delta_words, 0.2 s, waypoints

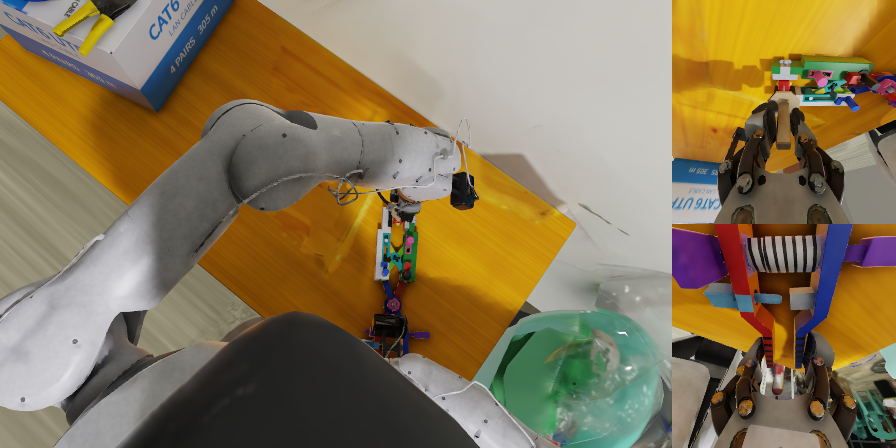R 113 1023 -72, 0 100 0, 100 0 -7, 56. L 141 928 273, -1 100 0, -7 0 -100, 16. Camera 1039, 0 97 25, 100 0 0

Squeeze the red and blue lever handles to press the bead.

R up 1 tipaway 0 close 10 L right 0 close 16
